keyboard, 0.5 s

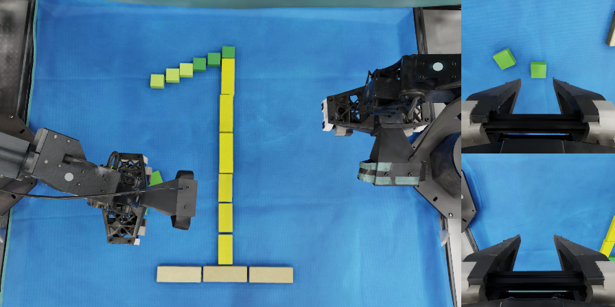R 229 636 198, 1 100 0, -100 1 1, 47. L -157 738 80, 2 100 0, -5 0 -100, 47. Camera 801, 2 97 23, 100 -2 0

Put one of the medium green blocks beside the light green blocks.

L> f8 s3
